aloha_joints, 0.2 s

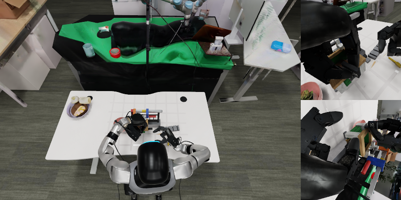R joints -34 -57 90 4 40 -40 -40, 250 -42 150, -6 99 -16, 95 10 28, 45, tips -9 60 129, -2 115 127, -44 50 62. L joints -45 39 -36 12 23 -28 -34, 290 50 168, -21 -4 -98, -22 98 1, 7, tips -13 -81 123, -11 -97 123, -52 -47 58. Camera -146 11 1138, 57 -3 -82, -7 -100 -1
[-0.789, 0.674, -0.636, 0.202, 0.399, -0.482, -0.595, 0.07, -0.013, -0.081, 0.123, -0.011, -0.097, 0.123, -0.052, -0.047, 0.058, -0.601, -0.995, 1.573, 0.068, 0.702, -0.702, -0.703, 0.44, -0.009, 0.060, 0.129, -0.002, 0.115, 0.127, -0.044, 0.050, 0.062]

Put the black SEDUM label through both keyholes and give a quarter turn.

[-0.683, 0.688, -0.595, -0.038, 0.470, -0.153, -0.617, 0.00, -0.013, -0.081, 0.123, -0.011, -0.098, 0.123, -0.052, -0.047, 0.058, -0.601, -0.995, 1.573, 0.068, 0.702, -0.702, -0.703, 0.50, -0.009, 0.060, 0.129, -0.002, 0.114, 0.127, -0.044, 0.050, 0.062]
